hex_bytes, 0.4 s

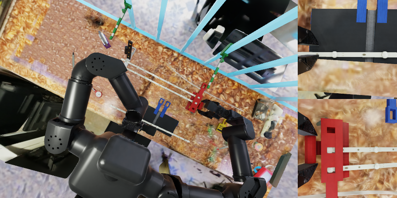R 357 981 -67, -31 94 16, 45 0 89, 56. L -78 947 -135, 0 100 1, -43 1 -90, 19. Camera 996, 0 100 -2, 100 0 0

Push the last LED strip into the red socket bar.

800800800800800800DC280582C8247F28017FBCED
